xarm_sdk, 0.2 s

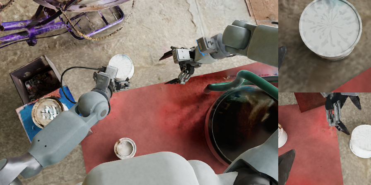R 400 -152 316, 0 72 -70, 100 0 0, 87. L 482 12 122, 55 -30 -78, -48 -88 1, 101. Camera 90 -6 1448, 22 -4 -97, -20 -98 0
right.set_servo_cartesian([400.2, -152.4, 316.0, 179.9, -45.8, 90.0])
right.set_gripper_position(728)
left.set_servo_cartesian([482.0, 11.7, 121.5, 179.6, -38.9, -28.2])
left.set_gripper_position(846)

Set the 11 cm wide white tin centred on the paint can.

right.set_servo_cartesian([400.3, -152.2, 316.0, 179.9, -45.8, 90.0])
right.set_gripper_position(723)
left.set_servo_cartesian([483.0, 10.8, 80.2, 179.8, -38.5, -28.5])
left.set_gripper_position(849)
